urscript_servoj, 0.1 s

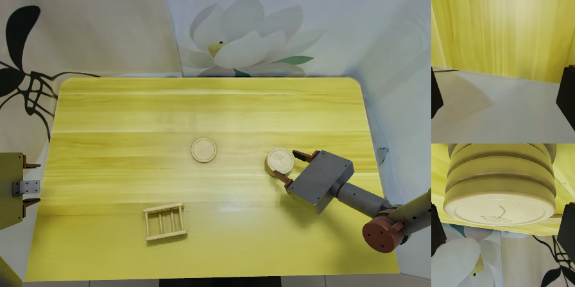R joints -2 94 -67 -102 -8 57 -31, 444 -174 63, 54 54 -65, -70 71 0, 72. L joints 62 98 -94 -120 15 130 90, 385 455 146, 29 1 -96, -96 -1 -29, 72. Camera 273 50 771, 31 -3 -95, -1 -100 3
servoj([-0.0426, 1.6393, -1.1667, -1.7822, -0.1392, 1.0010, -0.5476]) # right
rq_move(0) # right
servoj([1.0751, 1.7163, -1.6480, -2.0858, 0.2548, 2.2645, 1.5645]) # left
rq_move(0) # left

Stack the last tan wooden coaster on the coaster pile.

servoj([-0.0369, 1.6353, -1.1662, -1.8012, -0.1380, 1.0141, -0.5506]) # right
